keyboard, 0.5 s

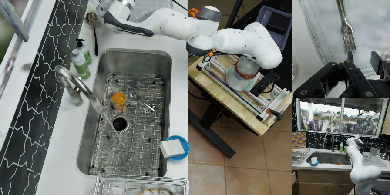R -148 1032 1054, 12 92 37, 94 1 -34, 35. Camera 1346, 0 89 46, 100 0 0

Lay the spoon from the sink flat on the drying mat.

> d12 r2 s132 e19 z9
